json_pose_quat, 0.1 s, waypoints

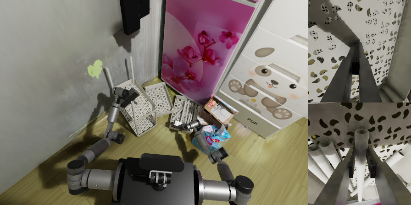R 578 -188 29, 46 5 -89, 18 97 15, 15. L 609 204 295, 28 -33 -90, 57 -69 44, 0. Camera -90 32 1486, 52 2 -86, 8 -100 3
{"right": {"position": [0.578, -0.188, 0.029], "rotation": [0.230, 0.106, 0.966, 0.052], "gripper": 0.015}, "left": {"position": [0.609, 0.204, 0.295], "rotation": [0.211, 0.917, 0.329, 0.080], "gripper": 0.000}}

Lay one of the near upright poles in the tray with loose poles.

{"right": {"position": [0.577, -0.187, 0.029], "rotation": [0.232, 0.104, 0.965, 0.055], "gripper": 0.000}, "left": {"position": [0.606, 0.205, 0.293], "rotation": [0.203, 0.919, 0.329, 0.075]}}
